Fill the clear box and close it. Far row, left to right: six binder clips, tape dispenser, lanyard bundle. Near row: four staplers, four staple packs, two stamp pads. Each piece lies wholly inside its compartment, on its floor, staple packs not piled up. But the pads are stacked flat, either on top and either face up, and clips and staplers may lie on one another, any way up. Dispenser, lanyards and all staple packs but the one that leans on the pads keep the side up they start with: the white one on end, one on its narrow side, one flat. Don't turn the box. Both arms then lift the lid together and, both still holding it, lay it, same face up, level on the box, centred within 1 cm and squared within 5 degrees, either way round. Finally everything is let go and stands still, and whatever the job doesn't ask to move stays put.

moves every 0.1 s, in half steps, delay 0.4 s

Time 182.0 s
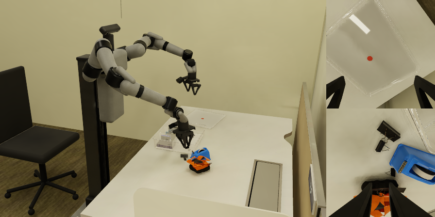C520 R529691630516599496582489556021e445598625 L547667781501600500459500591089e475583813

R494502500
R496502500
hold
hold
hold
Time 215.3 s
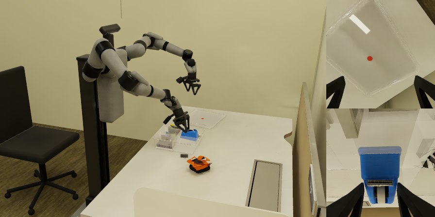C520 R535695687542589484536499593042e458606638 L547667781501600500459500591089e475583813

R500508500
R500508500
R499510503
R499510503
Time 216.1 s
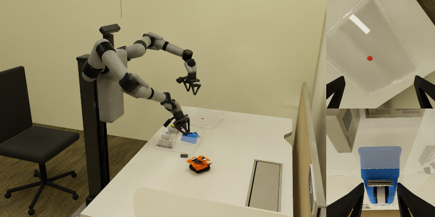C520 R535699687543589484537499593042e459608639 L547667781501600500459500591089e475583813

hold
R500500500503500501514
R500500500503500501506
R497502499
hold
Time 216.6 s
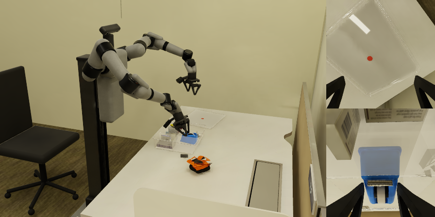C520 R535700687542589484537499593042e459609639 L547667781501600500459500591089e475583813

hold
hold
hold
R498482501
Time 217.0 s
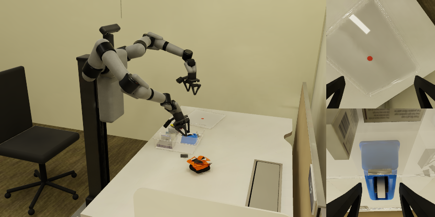C520 R535700687543589485536498593048e459609639 L547667781501600500459500591089e475583813

R498466501
R502446499502506499500
R501440497506512498500
R500442494512522498540
R500446487516530498540
R500458477517532500529
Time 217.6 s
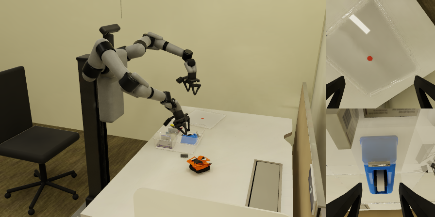C520 R535696688542590485537498593048e458607638 L547667781501600500459500591089e475583813

R500468470515528501509
R501480457515530501500
R503490450517534500500
R501500446520534501500
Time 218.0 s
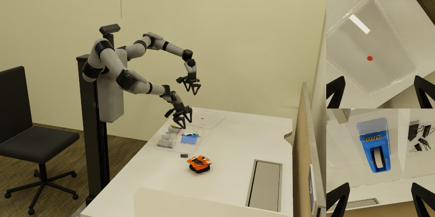C520 R535684687541591488552487584088e455603634 L547667781501600500459500591089e475583813

R500504447520534501500
R502504448520534501500
R503504450520534501500
R503504450520534501500
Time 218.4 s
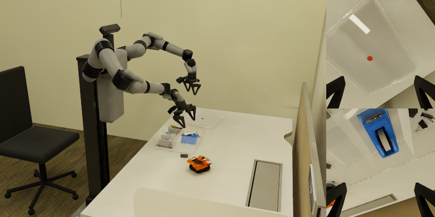C520 R537681677538592490570478569089e451603630 L547667781501600500459500591089e475583813

R504504447518534502500
R504504447518534502500
R504506447518536502500
R503508444518536502500
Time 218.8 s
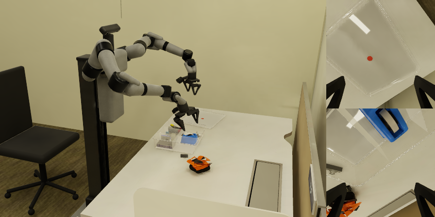C520 R538681668536593493582472550089e447604627 L547667781501600500459500591089e475583813

R503508444518536504500
R503506445517536505500
R503506445517536505500
R502506448517536505500
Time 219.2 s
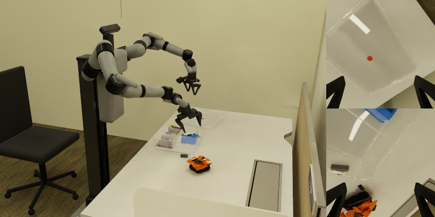C520 R540680659534594497591468525089e444606625 L547667781501600500459500591089e475583813

R501506446515536505500
R501506446515536505500
R502506448517534506500
R503508450517536506500
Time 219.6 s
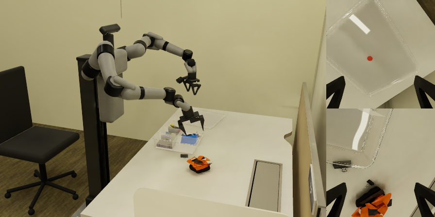C520 R542680648531595501595469498089e443608624 L547667781501600500459500591089e475583813

R501508451515536507500
R503508461516534509500
R504506458518534508500
R505504456515534507500
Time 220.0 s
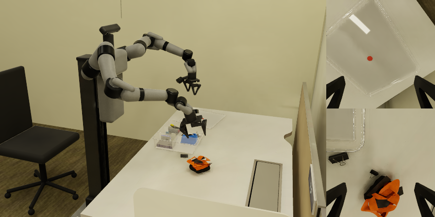C520 R543680636530595503592473471089e442610623 L547667781501600500459500591089e475583813

R503506456516534509500
R504508460516534509500
R507506461515534507500
R505514468515532507500
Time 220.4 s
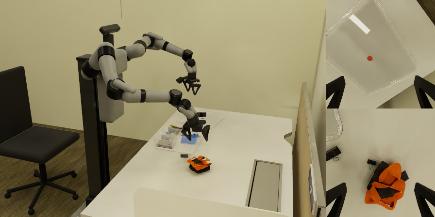C520 R544681625527596506582480446089e445612625 L547667781501600500459500591089e475583813

R507518474514530508500
R505514492508516505500
R505516502506510504500
R503520501506512504500
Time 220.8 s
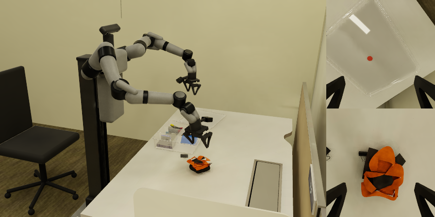C520 R545682614524597509567491426089e449613628 L547667781501600500459500591089e475583813

R499526498506514504500
R499520498503510503500
R501516502
R501514502
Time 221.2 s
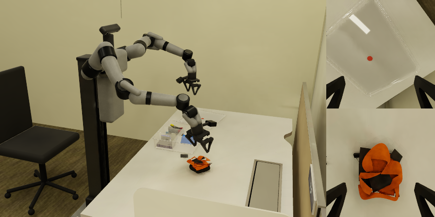C520 R546686611522597513556498417089e454614632 L547667781501600500459500591089e475583813

R500514500
R499514498
R500514500
R501512502
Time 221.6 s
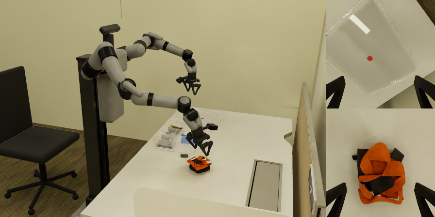C520 R546689611521597514552501415089e457615634 L547667781501600500459500591089e475583813

R501510502
R499506498
hold
hold
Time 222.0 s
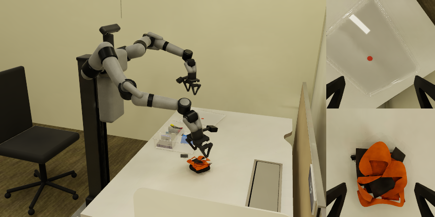C520 R546691611521597514551501414089e457616634 L547667781501600500459500591089e475583813

hold
R507518502
R513534506498502501500
R511548513
R508548516
R505536513
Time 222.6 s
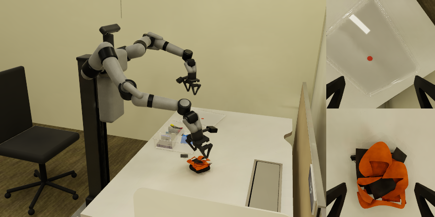C520 R546692611521597513551500414089e458616635 L547667781501600500459500591089e475583813

R501528508
R502516506
R503508508
R500504506502500499473
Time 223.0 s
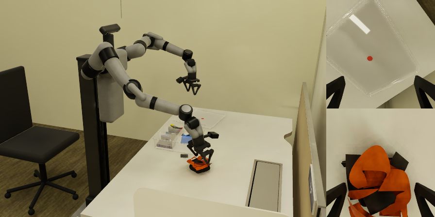C520 R547700611521597512550500414089e463618641 L547667781501600500459500591089e475583813

R500502504500500500473
R499502503500500500484
R499502503501500502490
R499502503503500501490
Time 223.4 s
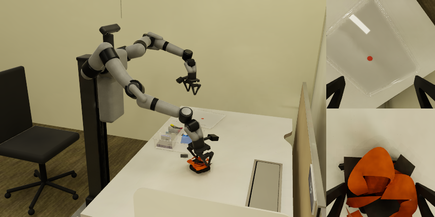C520 R548703612521597512550500414078e465619644 L547667781501600500459500591089e475583813

R498502501501500502490
R500492504
R500482504
R501460497
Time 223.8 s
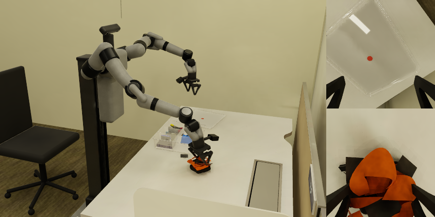C520 R548703611522597512550500414073e465618644 L547667781501600500459500591089e475583813

R501444487e472486464
R507420478496502495490e470482458
R505414485
R498426490
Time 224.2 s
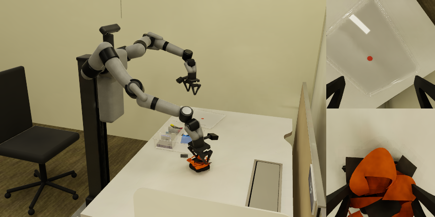C520 R547703615520597515552503414073e464617642 L547667781501600500459500591089e475583813

R501430487
R504456492
R504480494
R501492497
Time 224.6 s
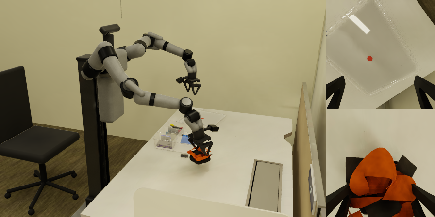C520 R547690613521597514552501414073e459614636 L547667781501600500459500591089e475583813

R502496499
R501496497
R501494497
R501494497
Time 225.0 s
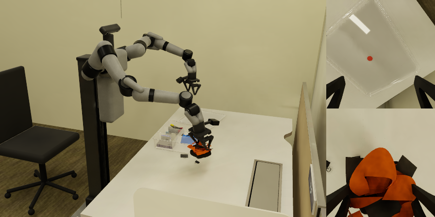C520 R548683612521597513551500414073e457611634 L547667781501600500459500591089e475583813

R501496497
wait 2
R496492512496486501490
R492484524494470502490
R488482530492462503490
R487478524492464501490
R487480522492464503490
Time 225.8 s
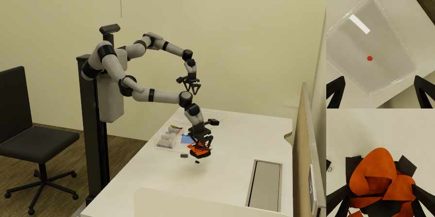C520 R547682613520597513553500415073e456610633 L547667781501600500459500591089e475583813

R486482526492462503490
R487486528492462503490
R487486528492462503490
R486490524492462503490
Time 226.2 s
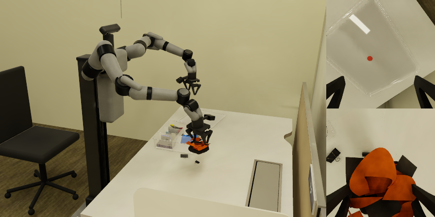C520 R545679620515598513573498432073e453608629 L547667781501600500459500591089e475583813

R486490526494462502490
R485494529494462502490
R485496529494462502490
R486498531494462502490
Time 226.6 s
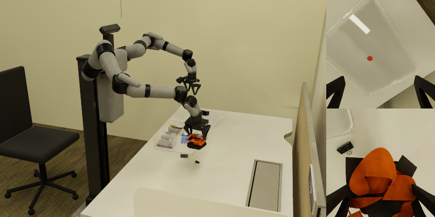C520 R542677626511599513587497451073e450605627 L547667781501600500459500591089e475583813

R485498529497462503490
R484498532497462503490
R485500529497462503490
R484500532497462503490
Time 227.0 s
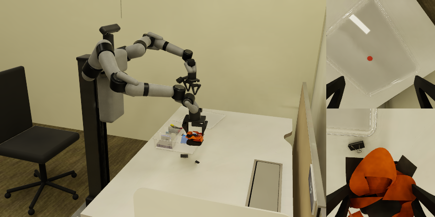C520 R539676633505599513598497479073e448603626 L547667781501600500459500591089e475583813

R486500531499462503490
R485500535499460503490
R486500533499462503490
R485500533500462504490
